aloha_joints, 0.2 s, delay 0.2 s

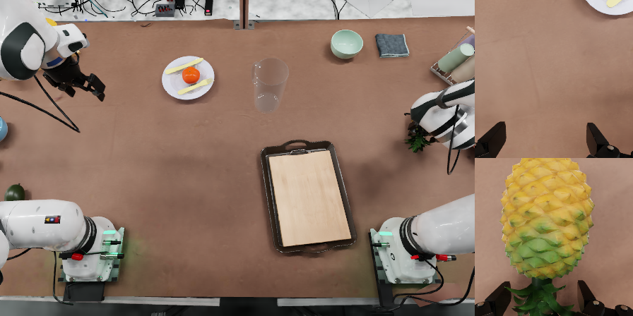R joints 10 6 -23 -162 35 176 -23, 371 -666 47, 16 -6 -99, -39 -92 -1, 76. L joints 2 -31 -10 -144 -5 113 5, 379 471 317, 0 0 -100, -16 -99 0, 89. Camera -89 14 1026, 36 2 -93, 0 -100 -2
[0.031, -0.540, -0.169, -2.513, -0.086, 1.980, 0.080, 0.99, 0.176, 0.102, -0.401, -2.828, 0.612, 3.079, -0.410, 0.85]

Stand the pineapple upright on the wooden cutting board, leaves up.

[0.031, -0.540, -0.169, -2.513, -0.086, 1.980, 0.080, 0.99, 0.164, 0.103, -0.383, -2.824, 0.644, 3.085, -0.433, 0.85]
